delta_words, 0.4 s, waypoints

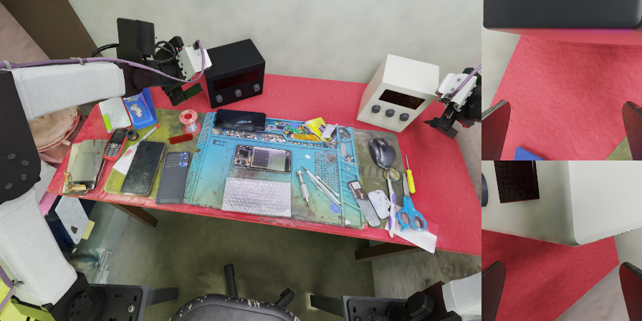R 512 458 407, -35 57 74, 39 -63 67, 87. L -170 452 516, 45 57 69, 37 59 -72, 87. Camera 554, -1 88 48, 100 1 0

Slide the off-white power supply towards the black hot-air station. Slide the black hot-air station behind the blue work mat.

R right 1 down 6 away 23 tipaway 5 ccw 5 tipright 2 L right 12 down 4 away 19 tipaway 5 cw 5
